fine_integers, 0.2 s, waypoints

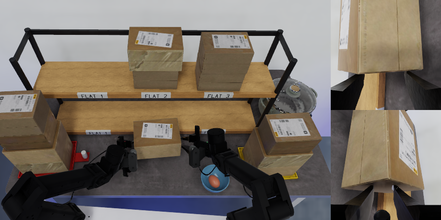R 322 -104 126, 52 71 -48, 64 6 77, 29. L 297 107 105, 77 -38 -51, -58 -7 -81, 58. Camera -246 -16 1084, 61 -1 -79, 2 -100 2
32243,-10412,12550,14189,22361,15690,2874,29715,10728,10494,-16107,18376,-12854,5800

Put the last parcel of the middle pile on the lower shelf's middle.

33736,-8431,14202,12500,23630,18100,2788,32189,7727,12926,-14830,19646,-14907,5890
